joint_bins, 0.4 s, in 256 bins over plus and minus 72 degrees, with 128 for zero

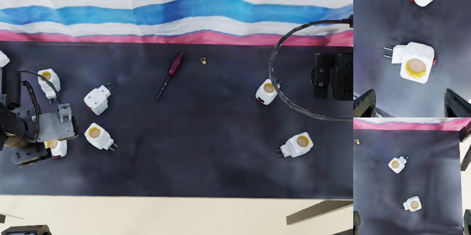R joints 16 77 100 -83 7 14, 277 -249 314, 50 2 -86, 2 -100 -1, 98. L joints 4 71 51 -58 1 76, 233 322 103, 21 0 -98, -93 -30 -20, 65. Camera -7 13 855, 36 2 -93, 1 -100 -2

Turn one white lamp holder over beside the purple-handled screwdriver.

128 128 128 128 128 128 255 128 129 127 129 128 131 164
